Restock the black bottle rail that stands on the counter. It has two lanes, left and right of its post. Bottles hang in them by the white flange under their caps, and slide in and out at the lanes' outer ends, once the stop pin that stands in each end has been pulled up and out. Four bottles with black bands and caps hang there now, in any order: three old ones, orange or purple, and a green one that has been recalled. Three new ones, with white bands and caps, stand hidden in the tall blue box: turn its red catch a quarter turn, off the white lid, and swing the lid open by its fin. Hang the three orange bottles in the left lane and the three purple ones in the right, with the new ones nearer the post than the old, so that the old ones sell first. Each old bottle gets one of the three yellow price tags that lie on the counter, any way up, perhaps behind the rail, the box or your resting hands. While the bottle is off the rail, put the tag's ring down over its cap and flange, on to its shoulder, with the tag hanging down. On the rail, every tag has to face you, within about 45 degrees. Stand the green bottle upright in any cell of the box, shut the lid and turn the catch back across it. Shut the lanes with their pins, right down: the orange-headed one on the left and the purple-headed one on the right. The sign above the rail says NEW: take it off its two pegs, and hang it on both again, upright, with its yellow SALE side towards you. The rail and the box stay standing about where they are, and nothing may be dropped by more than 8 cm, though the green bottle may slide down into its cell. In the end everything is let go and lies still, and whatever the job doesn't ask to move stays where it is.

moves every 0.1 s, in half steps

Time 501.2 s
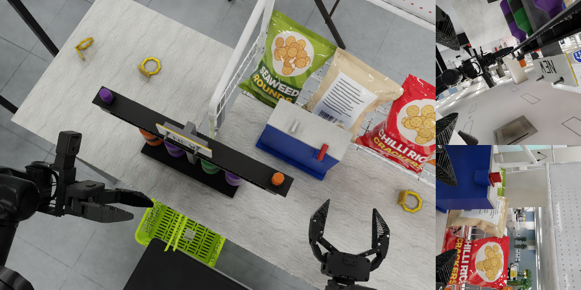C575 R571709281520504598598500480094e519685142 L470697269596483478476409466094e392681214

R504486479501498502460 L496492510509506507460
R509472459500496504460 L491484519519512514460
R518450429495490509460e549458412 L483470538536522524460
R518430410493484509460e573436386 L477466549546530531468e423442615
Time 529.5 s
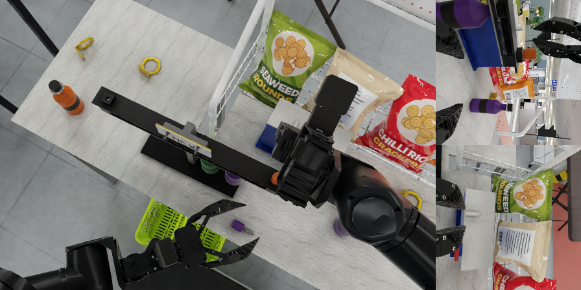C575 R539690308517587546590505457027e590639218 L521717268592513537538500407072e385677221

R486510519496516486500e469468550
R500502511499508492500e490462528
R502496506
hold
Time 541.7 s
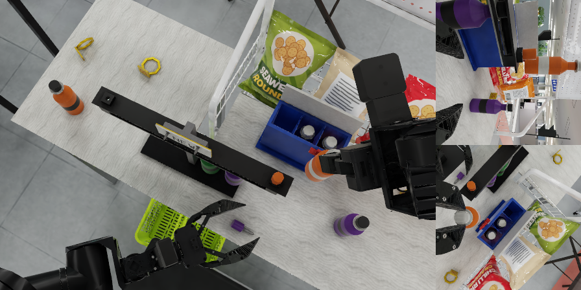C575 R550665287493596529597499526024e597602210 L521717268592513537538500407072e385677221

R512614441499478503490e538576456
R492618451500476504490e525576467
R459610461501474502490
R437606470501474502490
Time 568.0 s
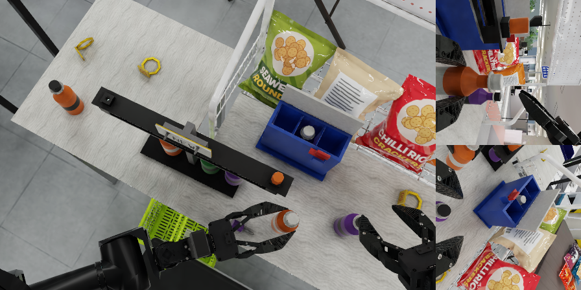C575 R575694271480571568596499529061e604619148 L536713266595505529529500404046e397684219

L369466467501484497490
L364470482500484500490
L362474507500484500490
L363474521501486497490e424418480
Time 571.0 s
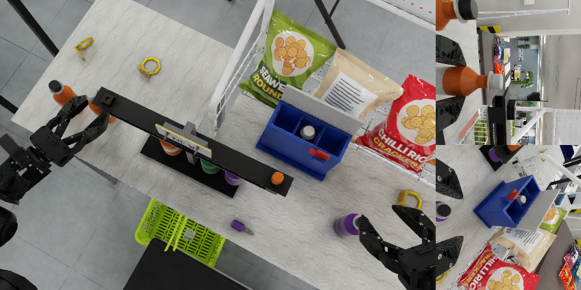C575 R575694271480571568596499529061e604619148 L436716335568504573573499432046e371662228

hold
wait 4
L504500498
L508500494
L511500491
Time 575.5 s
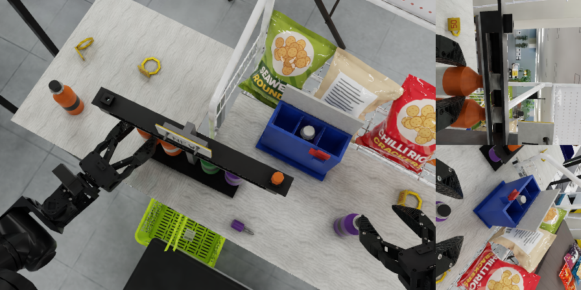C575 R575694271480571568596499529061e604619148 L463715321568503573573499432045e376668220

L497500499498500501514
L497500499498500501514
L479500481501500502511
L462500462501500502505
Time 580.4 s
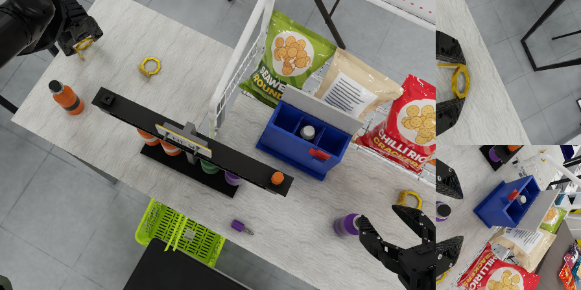C575 R575694271480571568596499529061e604619148 L414737381483596521581501559052e406633295

L503500501500500500493
L499498503502500499493
L503500501
hold
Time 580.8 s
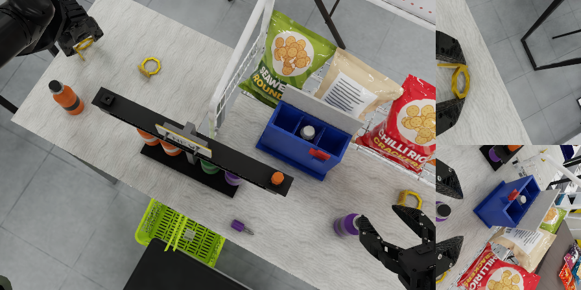C575 R575694271480571568596499529061e604619148 L414737381484596522581500559052e406632295

hold
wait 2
L502472499
L503446497
L496422486507500501490
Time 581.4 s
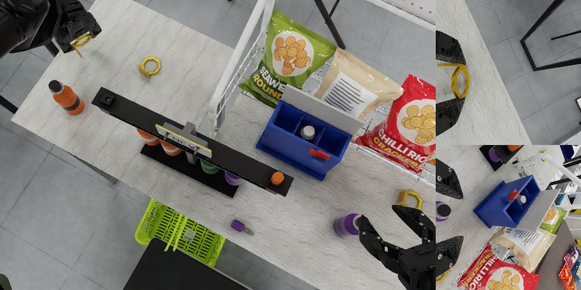C575 R575694271480571568596499529061e604619148 L414730380483596523581500559052e400629293

L487414471513500505490
L480408452521502508504
L478404442526502511500
L477404430529504512490
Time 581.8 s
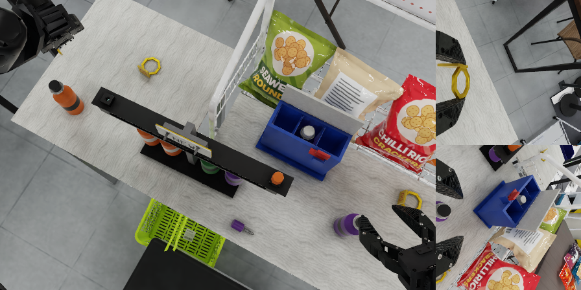C575 R575694271480571568596499529061e604619148 L409711371475589538581498559052e379622279

L473402427532504515490
L472408423534504518504
L474412420536504519500
L476424419538504523490
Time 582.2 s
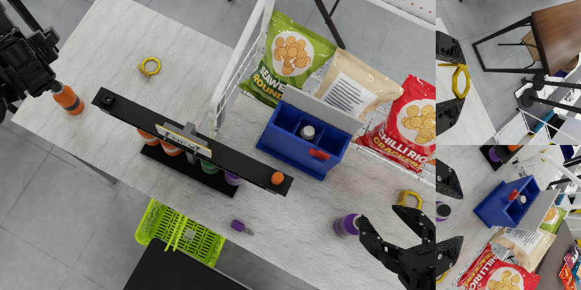C575 R575694271480571568596499529061e604619148 L402690356464570562583494555052e365623260

L475440415540504527490
L485466424537504526504
L491488434533504525500
L499506452524504520490
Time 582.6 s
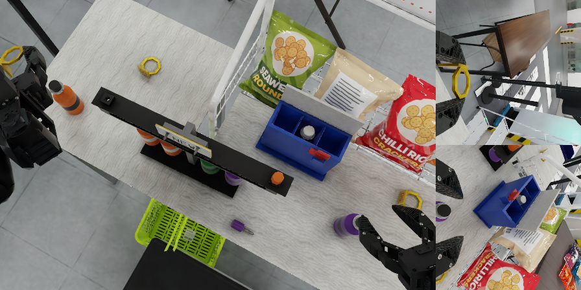C575 R575694271480571568596499529061e604619148 L399680344455542579585494552052e361625251

L504518468515502515490
L507522480518500516504
L507522482523496518500e519696377
L537548489533494521490e555726399
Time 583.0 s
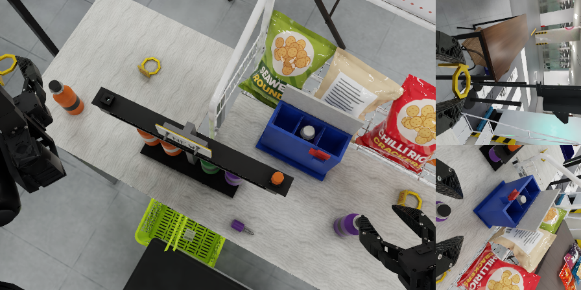C575 R575694271480571568596499529061e604619148 L395681340450524583586500551052e363639242

L572578495537498521490e593732428
L590598507532500519504e619708452
L583602512521500515500e622660465
L541574509509498505490
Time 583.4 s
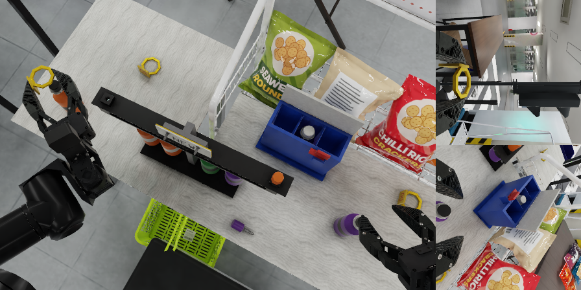C575 R575694271480571568596499529061e604619148 L407697341448500585585501552052e380672231

L510552502
L503524501500500500504e527524476
L504512498e518516477
L497504497499498498490
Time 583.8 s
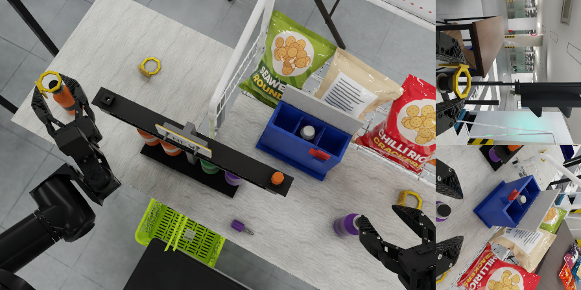C575 R575694271480571568596499529061e604619148 L408702342447500585585501553052e385677228

hold
L499500498499500498504
hold
L502500499500500500490
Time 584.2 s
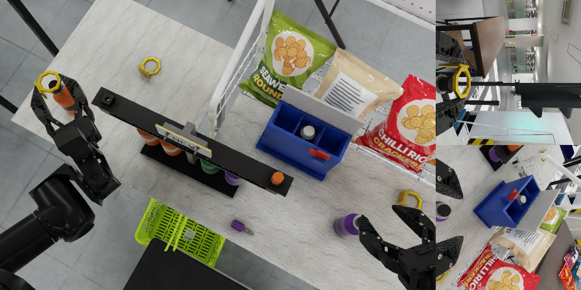C575 R575694271480571568596499529061e604619148 L408702341447501585585501553052e385677228

hold
L500500500500500500504
hold
L500502500500500500490
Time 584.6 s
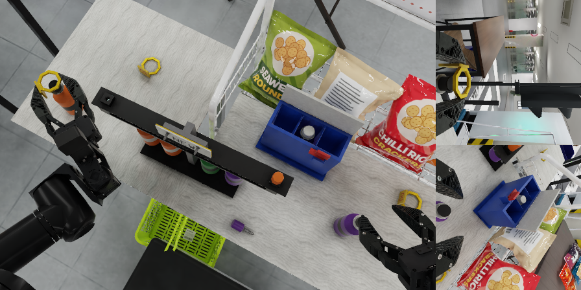C575 R575694271480571568596499529061e604619148 L408702342447500585585501553052e386678228

L502514499
L504528500500500500504
L504534500e538528471
L503532501500500500490e542528465
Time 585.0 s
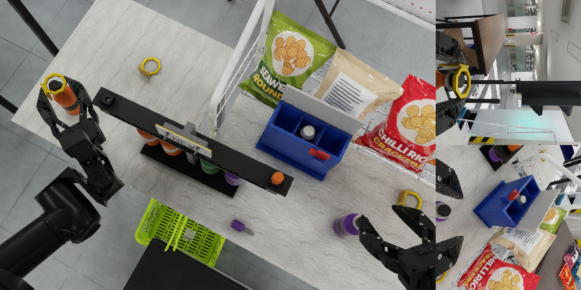C575 R575694271480571568596499529061e604619148 L409707342448500586586501552052e390681226

L494536496
L496534500500498500504
L501534502
L503536501500500500490e533518486
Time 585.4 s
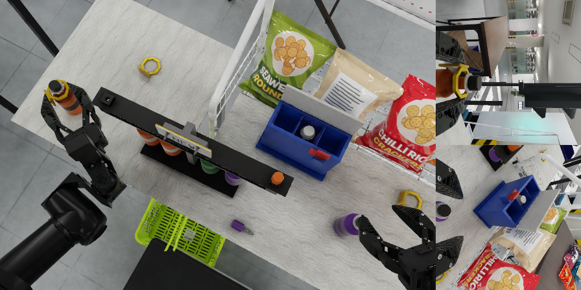C575 R575694271480571568596499529061e604619148 L408714342447500585585501553052e395684224

L503522501e526514485
L497508499499498498504
L497496503
L498496501500500500490
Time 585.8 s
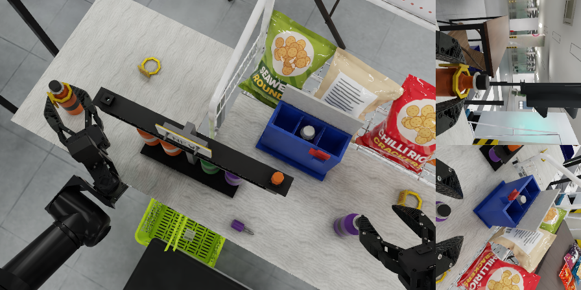C575 R575694271480571568596499529061e604619148 L409716341447501585585501553052e398685222

hold
L498498501500500500504
hold
L498498501500500500490
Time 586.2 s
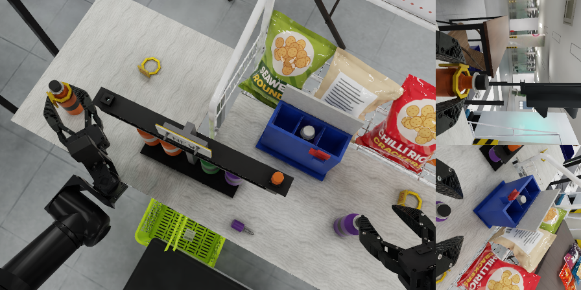C575 R575694271480571568596499529061e604619148 L408716342447501585585501553052e398685222

hold
L500500500500500500504
hold
L500500500500500500490
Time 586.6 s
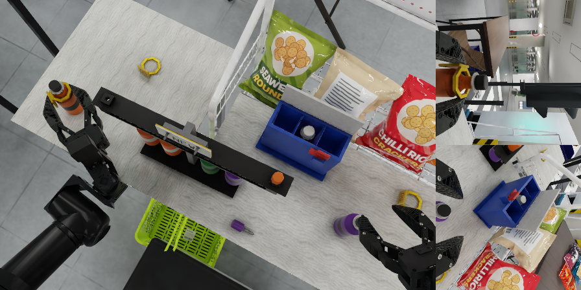C575 R575694271480571568596499529061e604619148 L408716342447501585585501553052e398685222

L500500500500500500518
L502500499500500500518
L513494479500500500515
L526486459500500500507
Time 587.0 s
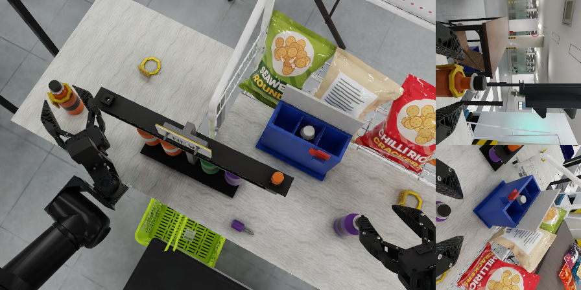C575 R575694271480571568596499529061e604619148 L410715339447501585585501553068e397684220

L532488452498506501500
L528490458497512499500e492490451
L508500477492532501500e449462452
L489508494488548503500
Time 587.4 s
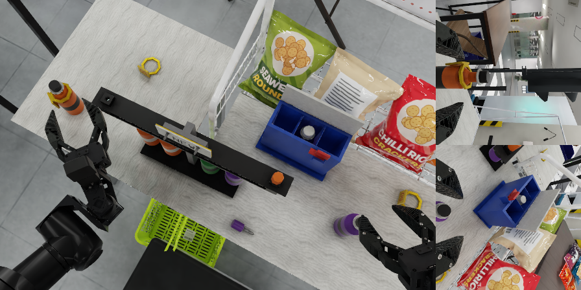C575 R575694271480571568596499529061e604619148 L414714333463504593593502537069e390678213

L472512501484562509500
L476514504482574510500
L471516504482576510500
L468518503482572510500e427390542
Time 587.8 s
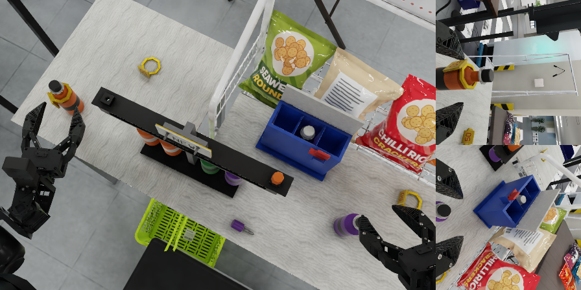C575 R575694271480571568596499529061e604619148 L411717334516515598598507483069e367655218

L469518504483566512500e453416544
L467514505485560511500
L473510507486558508500
L475512507488554507500
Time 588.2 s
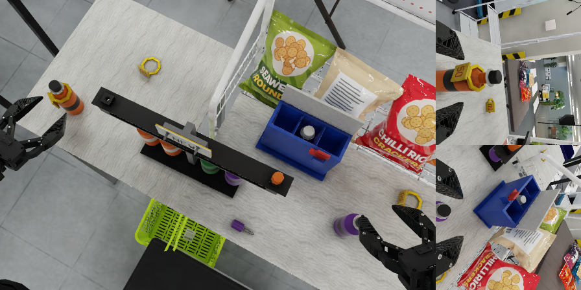C575 R575694271480571568596499529061e604619148 L407720334557527578579507440069e361643229

L475512508490552507500
L476510510489550505500
L477508512489548505500
L481508512490546507500
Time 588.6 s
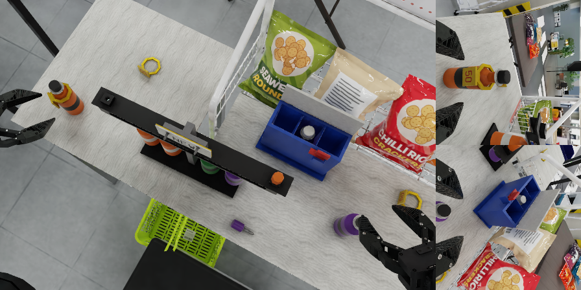C575 R575694271480571568596499529061e604619148 L403722334581536547550502413069e364647241

L485504515493534505500
L489502515496522502500e537546541
L495502509500510500500
L499500509
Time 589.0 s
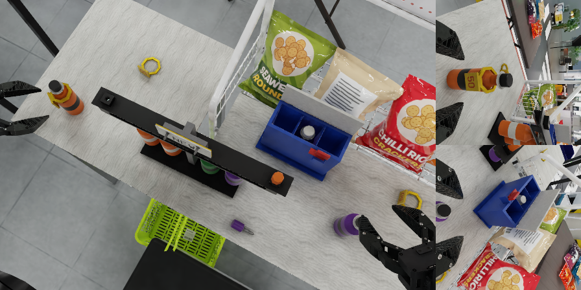C575 R575694271480571568596499529061e604619148 L401722336586538535537500407069e369654249

hold
hold
hold
hold
hold
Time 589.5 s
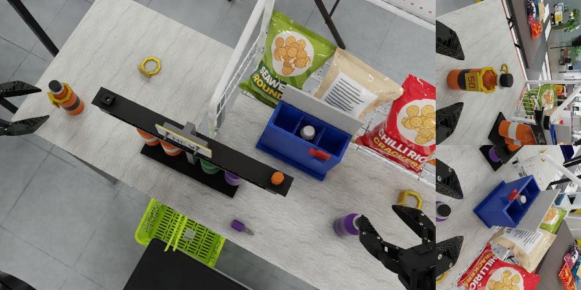C575 R575694271480571568596499529061e604619148 L401723336586538535537500407069e370654249

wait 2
L514512507
L529524512
L543528519
L549528523
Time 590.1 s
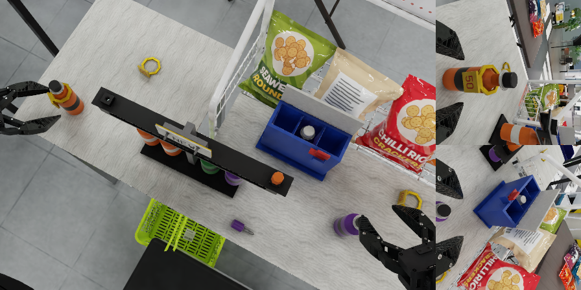C575 R575694271480571568596499529061e604619148 L408728338586538534537500407069e373657250

L541518520
L530510513
L516504506500500500466
L508500503499500498466
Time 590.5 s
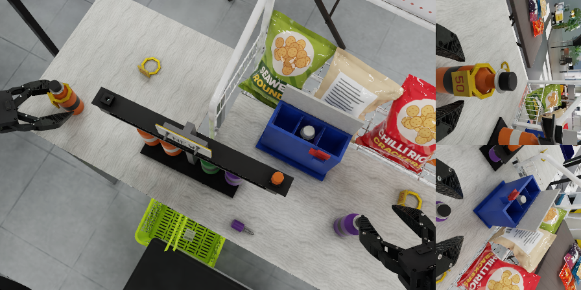C575 R575694271480571568596499529061e604619148 L413730341586538534537500407055e375660252

L503500501499500498472
L500500500500500500488
L500502500500500500491
L500502500498500501491
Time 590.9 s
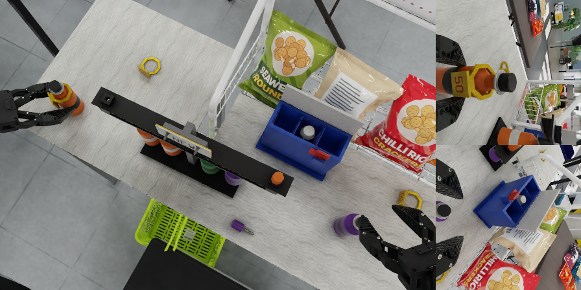C575 R575694271480571568596499529061e604619148 L413730341586538534537500407046e374659251

L502480499498498501491
L506460498500496500490
L525460493502484499490
L544474490500470500490
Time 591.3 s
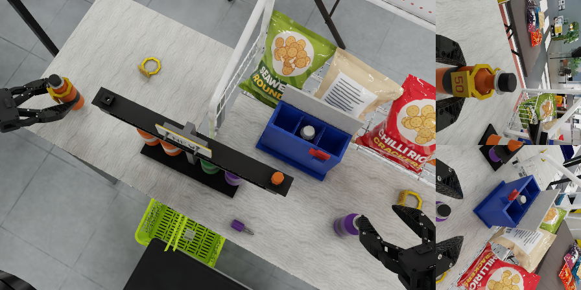C575 R575694271480571568596499529061e604619148 L416724342581538544548501412046e367650247

L561490470497466499490
L568492471499462498490
L570492470499462498490
L570492475499462498490e490496456
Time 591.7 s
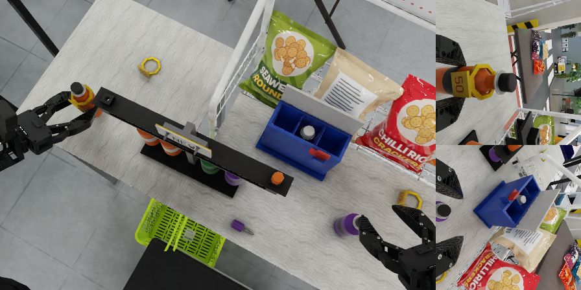C575 R575694271480571568596499529061e604619148 L428724337564539566572501430046e361639241

L558490478501478497490e497510467
L547486482503494497490
L524492494
L511494500
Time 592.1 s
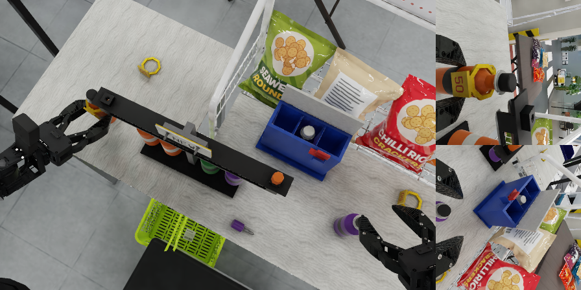C575 R575694271480571568596499529061e604619148 L435723334560538570576500435046e361641237

L503494503
L502494504
L502494504
L503494503
L503494503
L502494504
L501496502
hold
